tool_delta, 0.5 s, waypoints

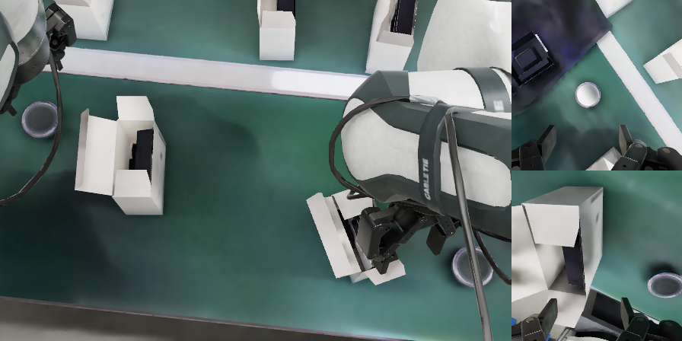R 178 747 115, -3 88 -47, 92 20 32, 72. L -262 685 306, -16 98 11, 65 2 76, 72. Camera 852, 0 96 28, 100 0 0

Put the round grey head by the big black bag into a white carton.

R500500500500500500499 L502492616502477451501
